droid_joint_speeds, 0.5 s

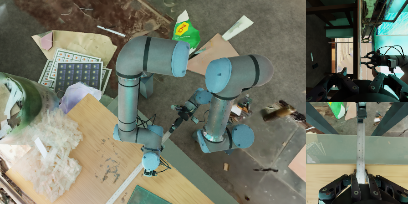R joints 122 -69 115 -136 -90 33, 372 57 795, 0 -1 -100, 1 100 -1, 30. L joints -41 -56 147 -100 -42 -83, 204 56 781, 99 0 -10, 10 0 100, 88. Camera 285 -5 1968, -13 -11 -99, -65 76 0

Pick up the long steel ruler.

[0.01, -0.01, 0.01, 0.00, 0.00, 0.01, 0.77, 0.00, 0.00, 0.00, 0.00, 0.00, 0.00, 0.00]
